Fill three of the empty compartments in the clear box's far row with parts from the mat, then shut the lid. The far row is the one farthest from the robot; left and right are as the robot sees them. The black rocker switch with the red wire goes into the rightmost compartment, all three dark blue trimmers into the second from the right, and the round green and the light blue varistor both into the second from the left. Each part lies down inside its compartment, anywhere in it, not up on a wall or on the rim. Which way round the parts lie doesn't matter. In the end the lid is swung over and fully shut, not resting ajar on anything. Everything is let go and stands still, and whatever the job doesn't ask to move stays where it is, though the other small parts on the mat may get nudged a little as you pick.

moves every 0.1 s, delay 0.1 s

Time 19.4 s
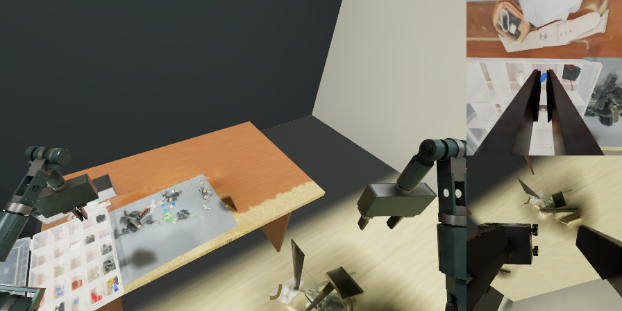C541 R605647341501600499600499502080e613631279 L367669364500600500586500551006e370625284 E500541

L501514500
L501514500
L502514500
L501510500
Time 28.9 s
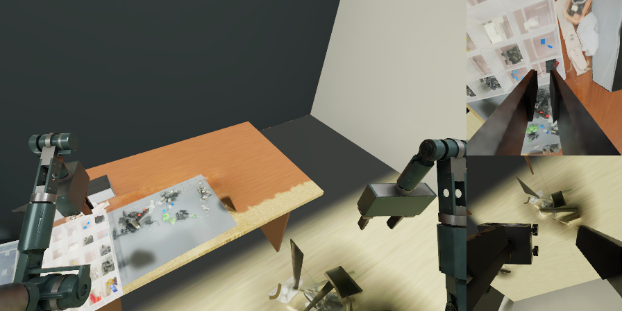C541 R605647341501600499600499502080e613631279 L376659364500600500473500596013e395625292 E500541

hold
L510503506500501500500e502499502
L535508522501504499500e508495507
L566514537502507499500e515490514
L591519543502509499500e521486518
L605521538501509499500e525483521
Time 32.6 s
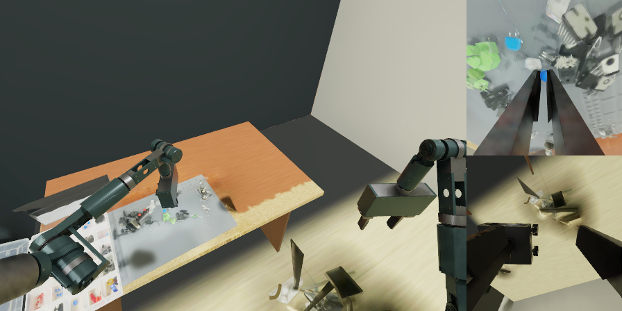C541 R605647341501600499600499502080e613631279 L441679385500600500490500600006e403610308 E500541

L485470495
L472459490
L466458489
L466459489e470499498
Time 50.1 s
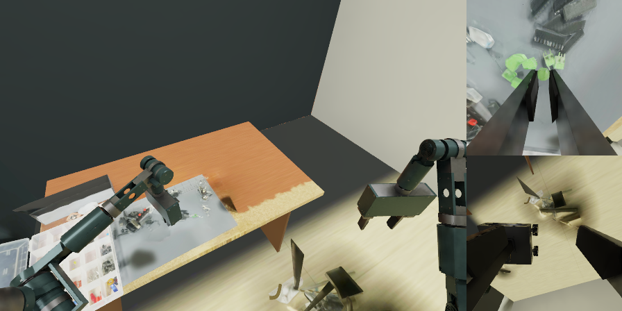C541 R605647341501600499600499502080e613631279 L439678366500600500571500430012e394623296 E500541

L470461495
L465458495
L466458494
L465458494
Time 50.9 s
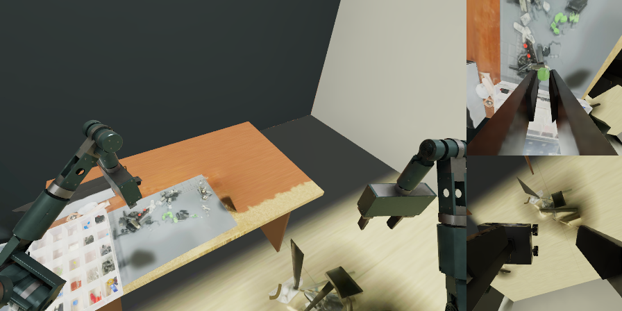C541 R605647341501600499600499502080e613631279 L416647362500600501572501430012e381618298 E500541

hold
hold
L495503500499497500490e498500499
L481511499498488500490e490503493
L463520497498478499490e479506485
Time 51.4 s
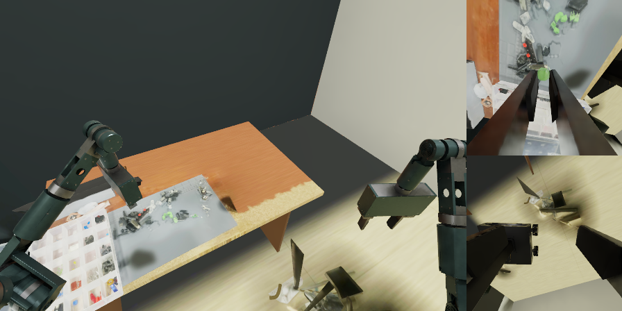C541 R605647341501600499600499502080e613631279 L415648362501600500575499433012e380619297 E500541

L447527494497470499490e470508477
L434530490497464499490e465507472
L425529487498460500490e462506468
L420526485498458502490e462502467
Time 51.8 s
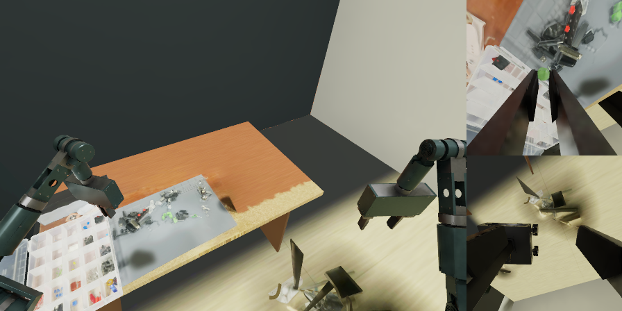C541 R605647341501600499600499502080e613631279 L391660360504600497597496477011e368621287 E500541

L420520483499460502490e464498468
L425513482500464502490e467496469
L434508484501469503490e473495474
L450504488501476503490e480495480
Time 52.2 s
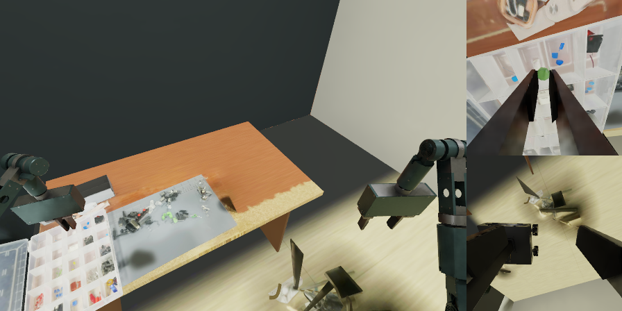C541 R605647341501600499600499502080e613631279 L358667354502600499594498535011e353621275 E500541

L471501492501486502490e488496488
L489500497500496501490e495499495
L498500499
hold
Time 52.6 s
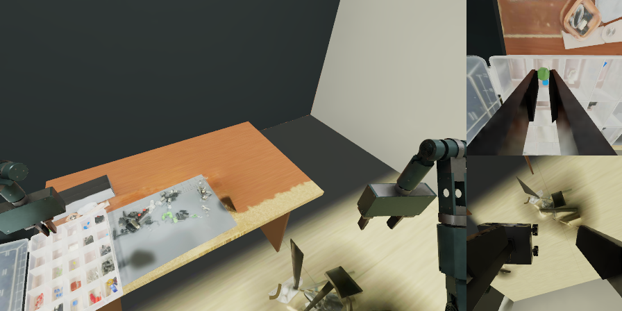C541 R605647341501600499600499502080e613631279 L347668351499600499586501551012e348620270 E500541

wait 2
L500506500
L500512500
L501513500
L501513499
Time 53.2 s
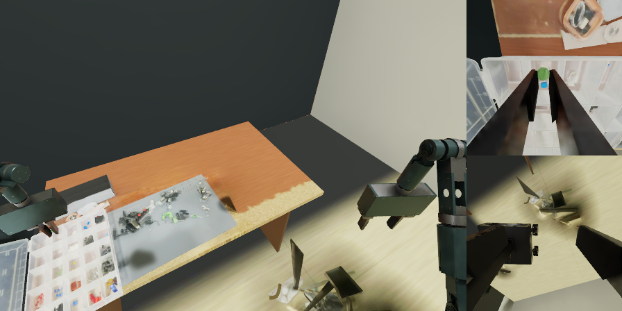C541 R605647341501600499600499502080e613631279 L347671351500600500586500551012e348620269 E500541

L500514499
L500514500
L501509500
L501505499
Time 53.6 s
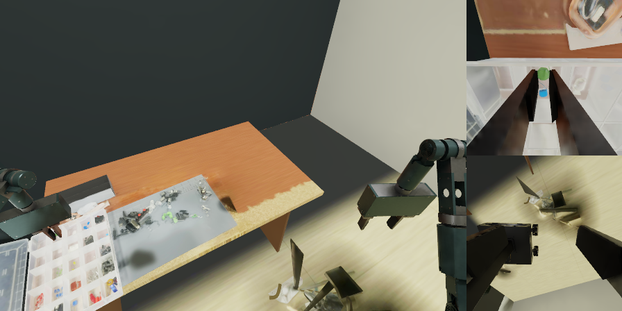C541 R605647341501600499600499502080e613631279 L347676351500600500586500551011e349621268 E500541

L500504500
L500502500500500500514
L500500499500500500505
hold
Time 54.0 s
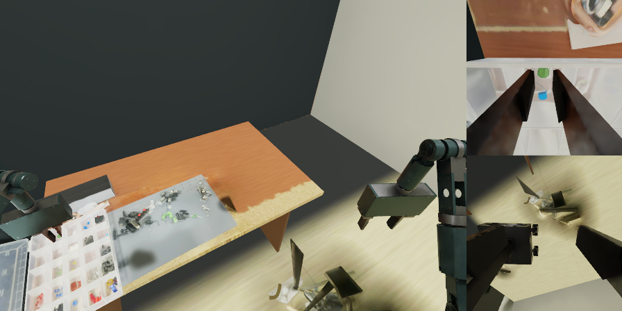C541 R605647341501600499600499502080e613631279 L347678351500600500586501551020e349622268 E500541

hold
hold
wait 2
L500481500
L500462500
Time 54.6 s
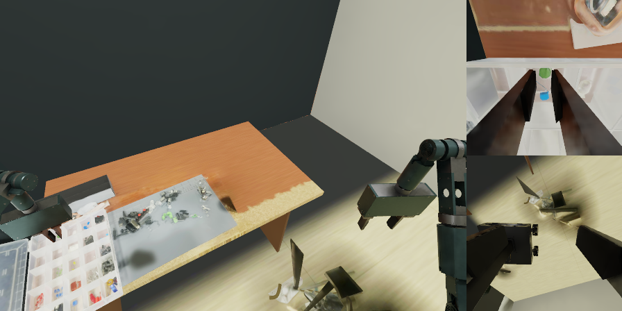C541 R605647341501600499600499502080e613631279 L348677350500600499586501551017e349621268 E500541

L489456491501500500505
L478457479501500500505
L474458475501499500520
L475458475501499500519
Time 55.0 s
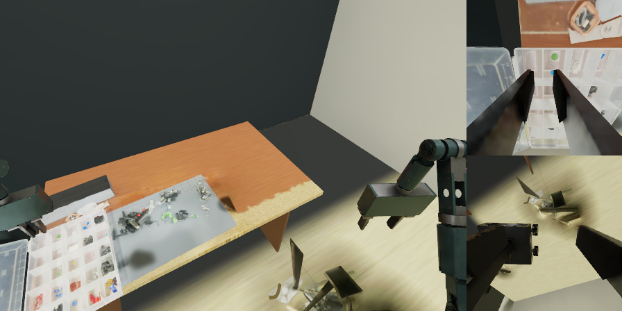C541 R605647341501600499600499502080e613631279 L342658345501600499586500551028e344618267 E500541

L475458475
L475458475
L475458475
L475458475
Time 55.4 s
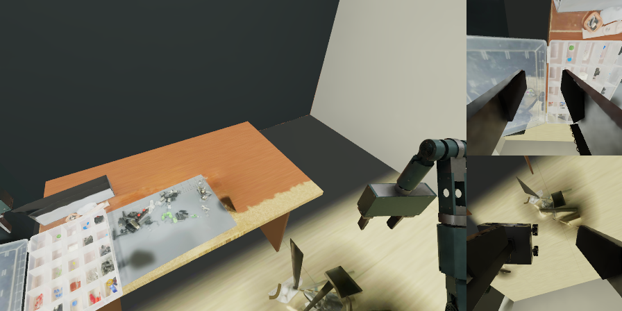C541 R605647341501600499600499502080e613631279 L332640333501600500586499551040e338613263 E500541

L485476487
L496494498
hold
hold
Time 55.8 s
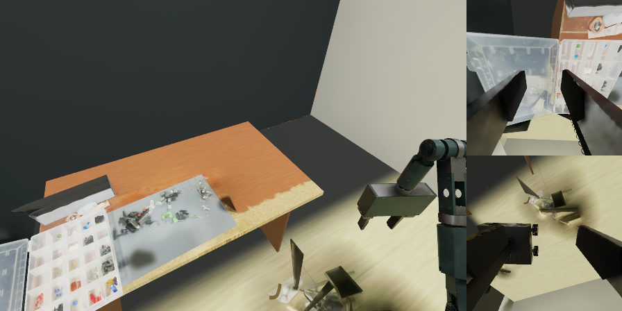C541 R605647341501600499600499502080e613631279 L326631328500600500585500552040e335610261 E500541

L497504497499501499500e499500497
L490514487497501495500e496500487
L482525475497501490500e494501474
L474531464498501486500e492501463
L469531455499499484500e491497457
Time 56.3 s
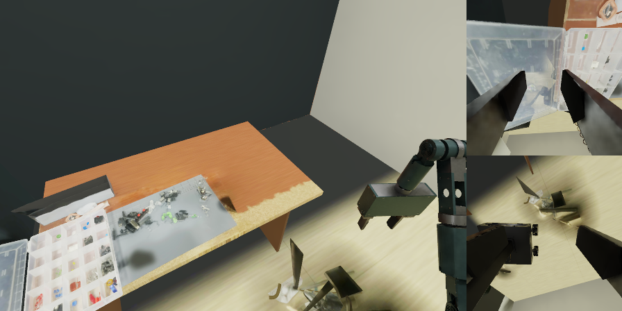C541 R605647341501600499600499502080e613631279 L321639321512599497587491549040e333610253 E500541

L464526451503498484500e491493453
L462518453507497486500e491489453
L460508457510496489500e492486457
L462500462512496492500e493484462
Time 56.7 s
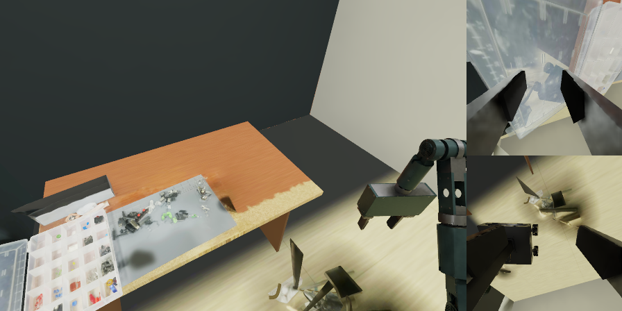C541 R604647341501600499600499502080e613631279 L306649303535594506581467549040e329607235 E500541

L466493471512496495500e494484469
L473492479509497498500e496487478
L484494488506498500500e498492487
L494498495e500497495
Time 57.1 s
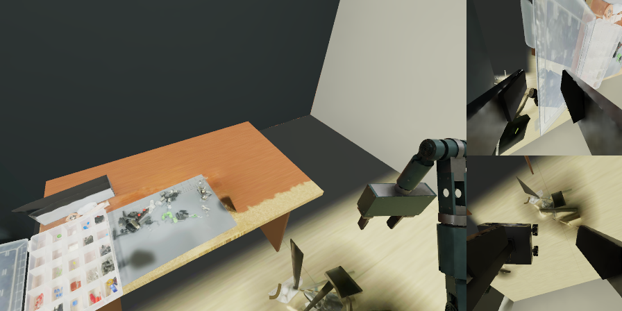C541 R604647341501600499600499502080e613631279 L293646292540589523576454546040e327601223 E500541

L499500498
hold
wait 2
L502505502
L505510503
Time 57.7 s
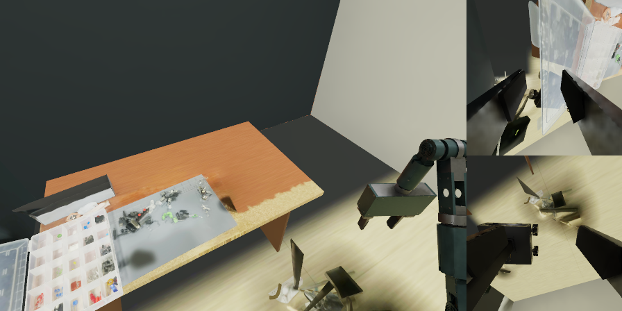C541 R604647341501600499600499502080e613631279 L292646292540588524576453545040e327601222 E500541

L506512503
L506512503
L506512503
L505511503
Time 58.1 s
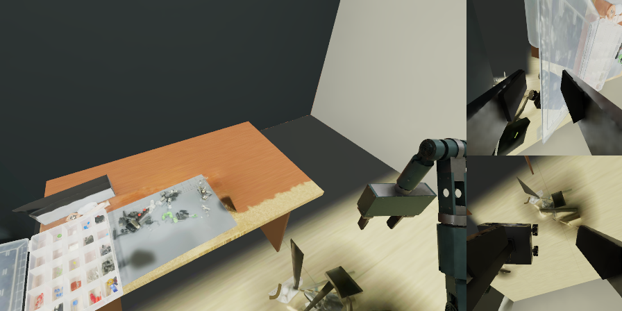C541 R604647341501600499600499502080e613631279 L294651293540588524576453545040e328602221 E500541

L505510503500500500490
L506511503500500500490
L506512503
L506512504
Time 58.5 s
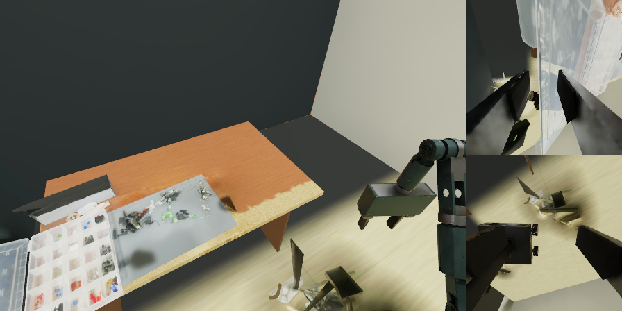C541 R604647341501600499600499502080e613631279 L296656294540588524576453545031e330604221 E500541

L506510503
L511488505497500503495
L515466509495500506495
L519462513496500508500
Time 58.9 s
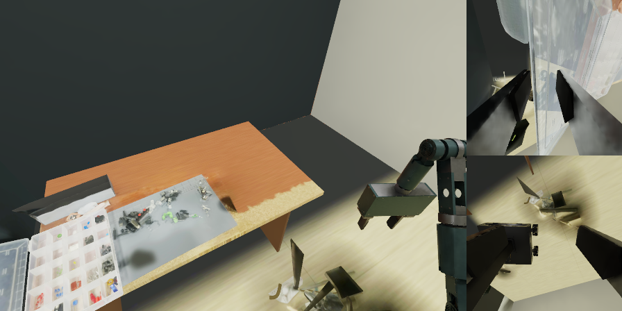C541 R604647341501600499600499502080e613631279 L300654296537590522577457547028e330605220 E500541

L522465515496500508500
L525466516496501508500
L527466517496501508500
L528466517495501508500
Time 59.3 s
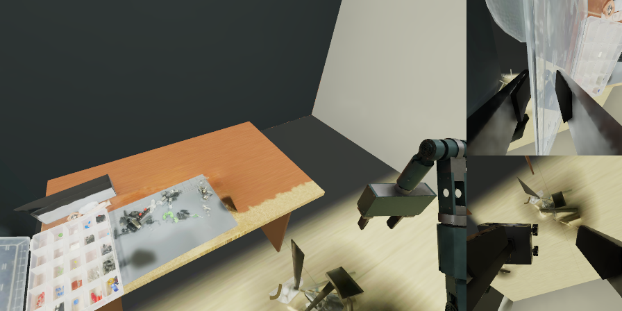C541 R604647341501600499600499502080e613631279 L310639303526595515581470550027e327601222 E500541

L528467518495501508500
L527468518496501507500
L526469517497501506500
L519482513498500505500
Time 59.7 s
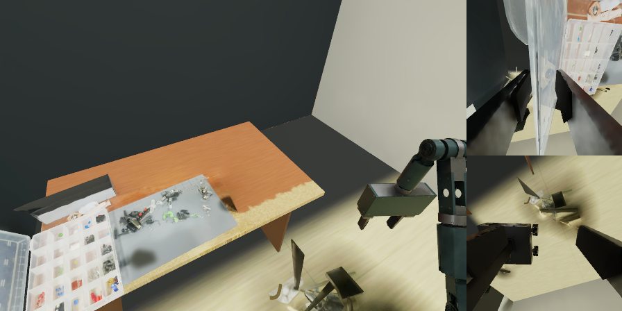C541 R604647341501600499600499502080e613631279 L323624310516598509584482551027e321593229 E500541

L512494509499500503500
L511498507498500502500
L511499507498500503500
L512498507499501503500
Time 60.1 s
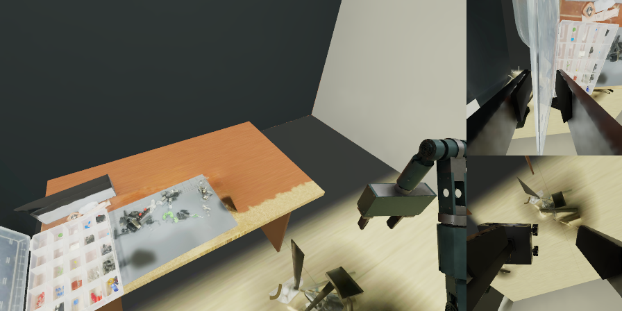C541 R604647341501600499600499502080e613631279 L329621314511599506585488552027e318586234 E500541

L512498506498501503500
L511499507498500503500e493479506
L511499507e494478506
L511500506498500503500
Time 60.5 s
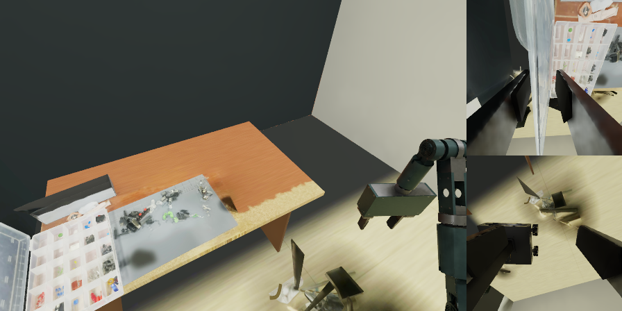C541 R604647341501600499600499502080e613631279 L334620317507600504585492552027e316579237 E500541

L511500506498500503500
L511500506498501502500
L511500507498500503500
L511500507498500503500
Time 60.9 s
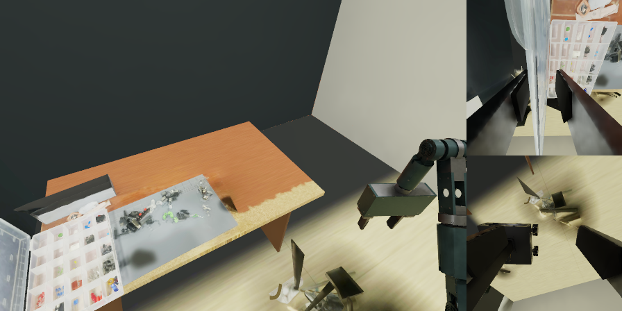C541 R604647341501600499600499502080e613631279 L339620320503600501586497552027e314571241 E500541

L511500507498500503500
L506499504
L506500503499501502500
L510502506499500502500
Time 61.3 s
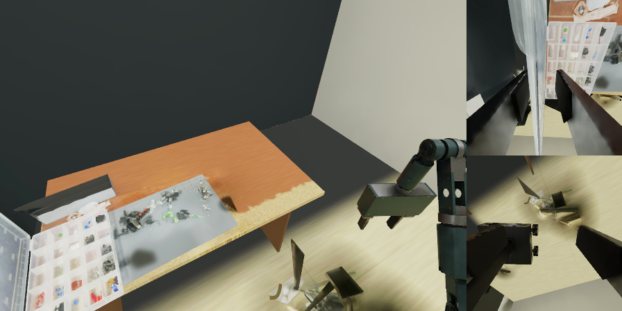C541 R604647341501600499600499502080e613631279 L343620323499600499586501552027e313562246 E500541

L511502506498500503500
L511501506498500504500
L511501507498500504500
L511502507497501503500
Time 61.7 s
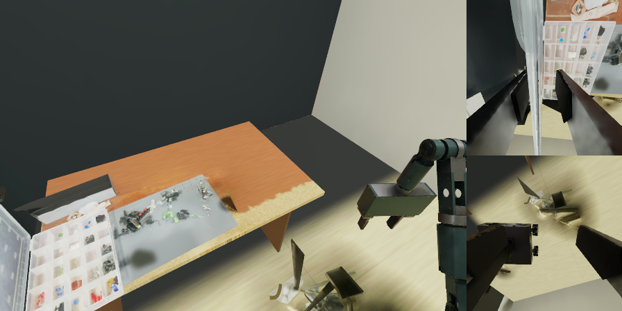C541 R604647341501600499600499502080e613631279 L348621326495600498585505552027e314552252 E500541

L510502506497501503500
L508501505498500503500e506486516
L508502505499500504500e507490517
L511506505498500504500
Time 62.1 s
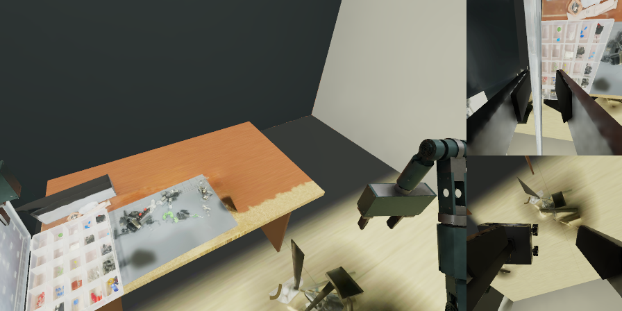C541 R604647341501600499600499502080e613631279 L353621328491599495585511551027e317541260 E500541

L511505506497500503500
L510505506497501504500
L510505506498500504500
L510504506498500504500e512491521
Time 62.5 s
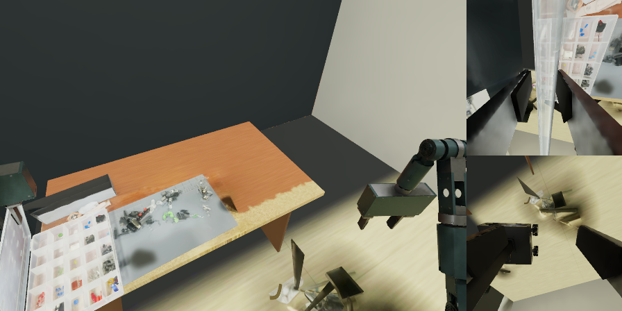C541 R604647341501600499600499502080e613631279 L358623331486599491585517550027e321534269 E500541

L510504506498501504500e512493522
L508504504
L508505504498500502500
L509506506497499503500
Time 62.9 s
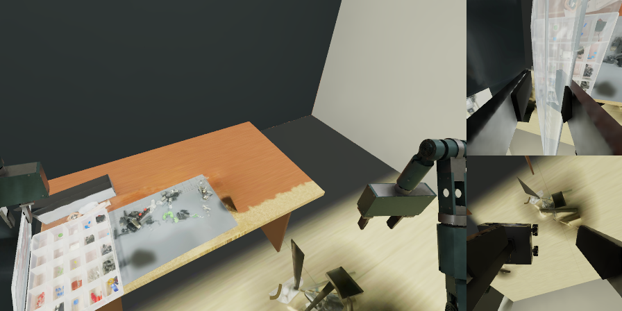C541 R604647341501600499600499502080e613631279 L361625333481598489584522549027e326530276 E500541

L509507506498500504500
L510507506498501504500e513499519
L510507506498500503500e513501519
L511508506498500503500
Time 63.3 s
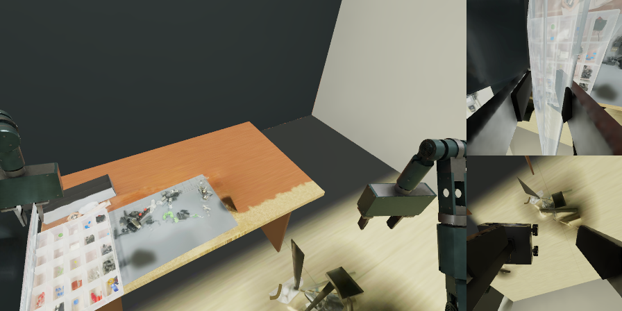C541 R604647341501600499600499502080e613631279 L366628336476596486583527549027e332527285 E500541

L510507506498500503500
L510507506498500503500
L506505503
L506506503499500502500
